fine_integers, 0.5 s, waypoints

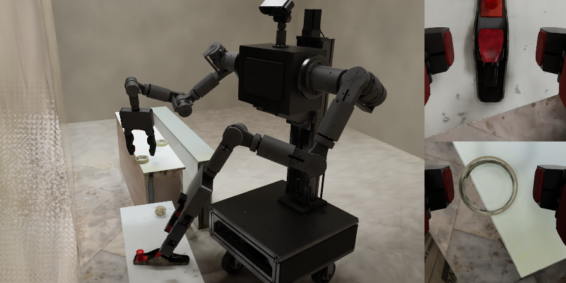R 380 -775 551, -17 -20 -96, -76 65 -1, 106. L 686 118 576, 40 -29 -87, -62 -79 -2, 106. Base. Camera 1192 1136 1357, -53 -78 -34, -83 56 0
38018,-77543,55067,12073,-26325,1710,10597,68593,11815,57551,27385,-9533,7391,10600,0,0,0

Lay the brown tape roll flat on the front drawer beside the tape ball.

39125,-77730,52911,12094,-26373,1738,10562,68593,11815,57551,27390,-9532,7387,10597,0,0,0
